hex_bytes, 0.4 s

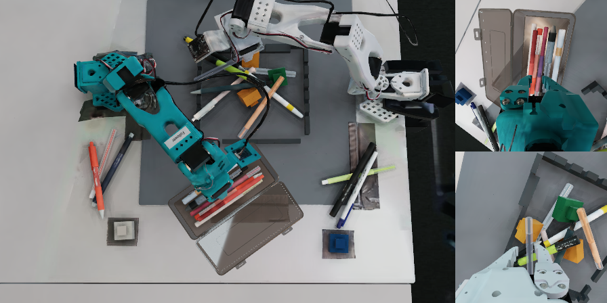R -6 799 303, -1 100 0, 39 1 -92, 19. L -45 784 55, 12 98 -19, -63 22 74, 13. Camera 863, -4 99 16, 100 4 0

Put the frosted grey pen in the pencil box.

8108118AB7F5809801FFFA459C27A17C58825EAD66
